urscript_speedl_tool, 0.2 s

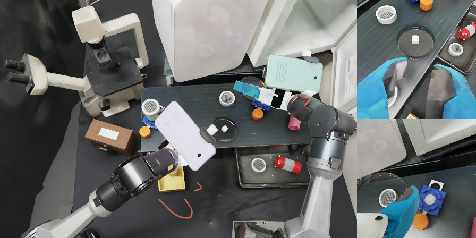R 230 625 374, -16 68 72, 97 23 0, 99. L 78 686 225, 59 67 45, 61 0 -79, 35. Camera 910, 0 92 40, 100 0 0

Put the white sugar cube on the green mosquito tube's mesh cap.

speedl(in_tool([0.001, -0.001, 0.001, 0.00, 0.00, 0.00]), a=5) # right
rq_move(61) # right
speedl(in_tool([0.013, 0.001, 0.012, 0.00, 0.00, 0.00]), a=5) # left
rq_move(184) # left
